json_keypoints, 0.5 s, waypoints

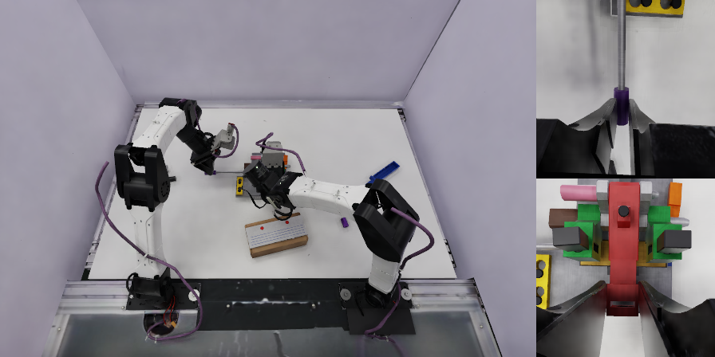R 343 -1 84, 79 1 -62, 1 -100 1, 30. L 387 195 77, -21 -51 -83, -97 -1 25, 15. Camera -109 13 853, 51 -1 -86, -1 -100 1
{"right": {"points": [249.0, -1.4, 158.3, 343.1, 24.3, 84.0, 343.7, -25.7, 84.4]}, "left": {"points": [412.7, 256.8, 176.4, 370.4, 195.1, 81.0, 403.8, 195.4, 72.2]}}

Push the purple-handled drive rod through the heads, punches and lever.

{"right": {"points": [249.1, -1.5, 158.3, 343.3, 9.3, 84.1, 343.5, -10.7, 84.2]}, "left": {"points": [412.4, 243.6, 178.7, 376.6, 182.1, 81.6, 395.9, 182.2, 76.4]}}
